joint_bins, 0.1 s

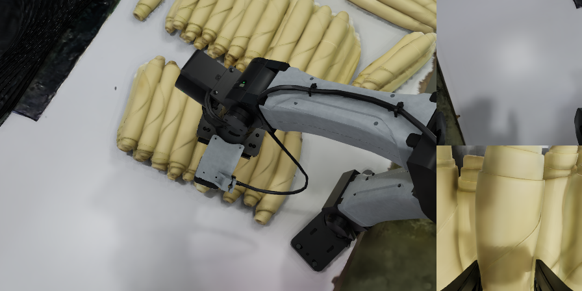R joints 15 78 45 -47 -2 -106, 237 -159 50, 15 9 -98, 84 50 18, 42. L joints 13 78 98 -84 6 10, 276 277 296, 45 0 -89, 3 -100 2, 98. Camera 61 9 796, 22 -20 -95, -66 -75 0

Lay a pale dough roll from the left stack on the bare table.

128 126 138 114 128 130 104 128 128 128 128 128 128 255
